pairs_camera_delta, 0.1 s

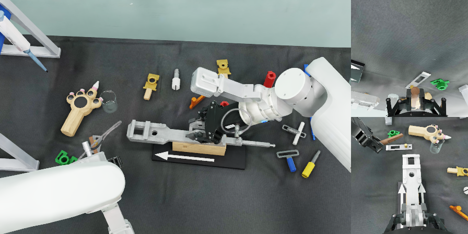R 43 25 935, -71 26 66, 11 -88 46, 27. L -159 108 933, -13 4 99, -92 36 -13, 14. Camera 955, 0 -45 -89

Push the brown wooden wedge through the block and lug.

R: rotation rx=+0.0 ry=+0.1 rz=-0.1 grip=-13 | L: position x=+29 y=+18 z=-7 rotation rx=+0.5 ry=+2.0 rz=+5.1 grip=-14
